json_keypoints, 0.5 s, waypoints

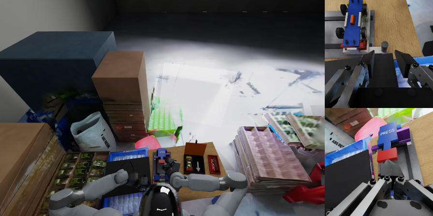R 454 -15 268, 68 27 -69, -4 -92 -40, 0. L 315 104 152, 2 -64 -76, -100 -3 -1, 40. Camera -68 -8 1436, 71 1 -71, 1 -100 0
{"right": {"points": [373.3, -47.1, 350.8, 454.7, -5.7, 272.3, 454.0, -24.1, 264.4]}, "left": {"points": [312.2, 180.8, 243.6, 285.0, 102.7, 151.7, 345.2, 104.5, 152.0]}}

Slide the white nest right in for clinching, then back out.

{"right": {"points": [416.0, -17.7, 332.5, 499.1, 16.1, 252.1, 495.0, -1.2, 243.1]}, "left": {"points": [309.3, 182.2, 239.9, 281.8, 104.0, 148.1, 341.5, 105.8, 148.2]}}
